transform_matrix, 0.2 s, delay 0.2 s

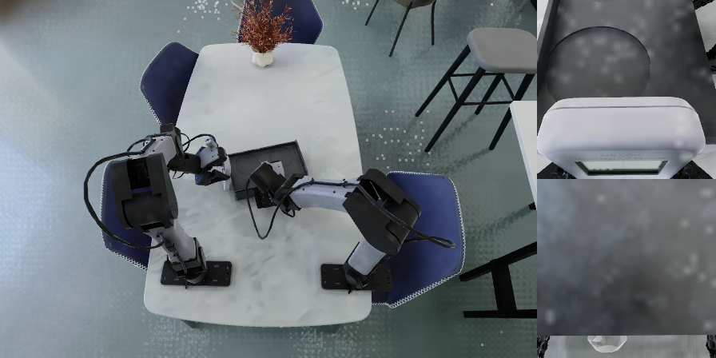R 257 7 32, 52 10 -85, 26 -97 4, 91. L 297 168 91, 19 -75 -63, -97 -24 -1, 50. Camera -180 6 871, 50 3 -87, 3 -100 -1
right matrix: 0.813 0.258 0.521 0.257 0.241 -0.965 0.103 0.007 0.530 0.042 -0.847 0.032; gripper: 0.091
left matrix: 0.149 -0.970 0.193 0.297 -0.609 -0.244 -0.755 0.168 0.779 -0.005 -0.627 0.091; gripper: 0.050

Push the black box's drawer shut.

right matrix: 0.808 0.260 0.528 0.261 0.224 -0.966 0.132 0.015 0.544 0.012 -0.839 0.037
left matrix: 0.146 -0.970 0.194 0.298 -0.608 -0.243 -0.756 0.167 0.780 -0.008 -0.625 0.089; gripper: 0.039
